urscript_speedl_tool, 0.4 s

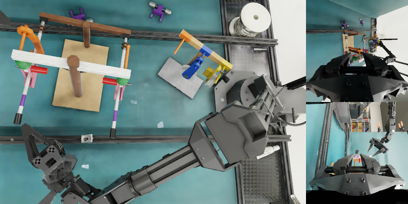R -127 606 62, -70 1 71, -1 -100 0, 25. L -179 492 246, 70 67 24, 70 -71 -8, 44. Camera 758, 22 95 22, 98 -22 0

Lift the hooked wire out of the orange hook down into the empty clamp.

speedl(in_tool([0.000, 0.000, 0.000, 0.00, 0.00, 0.00]), a=5) # right
rq_move(173) # right
speedl(in_tool([-0.011, 0.005, 0.018, 0.03, -0.04, -0.05]), a=5) # left
rq_move(117) # left
